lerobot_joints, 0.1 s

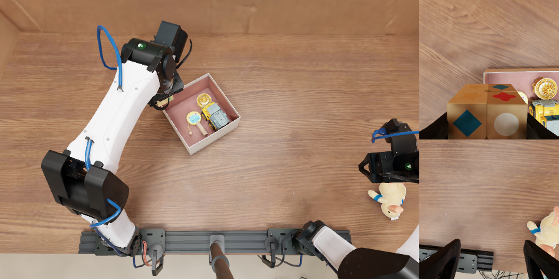R joints -41 76 75 -85 -8 -46, 184 -383 206, 15 3 -99, 8 -100 -2, 62. L joints -19 109 104 -72 -15 -48, 402 160 185, 28 18 -94, 52 -86 -1, 50. Camera 63 35 791, 31 -2 -95, 0 -100 2
{"right_j1.pos": -41.5, "right_j2.pos": 76.0, "right_j3.pos": 75.4, "right_j4.pos": -84.6, "right_j5.pos": -7.5, "right_j6.pos": -45.6, "right_grip.pos": 67, "left_j1.pos": -19.4, "left_j2.pos": 109.1, "left_j3.pos": 103.5, "left_j4.pos": -71.8, "left_j5.pos": -15.3, "left_j6.pos": -48.2, "left_grip.pos": 53}

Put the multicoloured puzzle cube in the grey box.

{"right_j1.pos": -50.7, "right_j2.pos": 79.7, "right_j3.pos": 79.7, "right_j4.pos": -85.7, "right_j5.pos": -9.7, "right_j6.pos": -53.9, "right_grip.pos": 67, "left_j1.pos": -21.2, "left_j2.pos": 114.1, "left_j3.pos": 108.7, "left_j4.pos": -74.2, "left_j5.pos": -16.2, "left_j6.pos": -50.8, "left_grip.pos": 36}
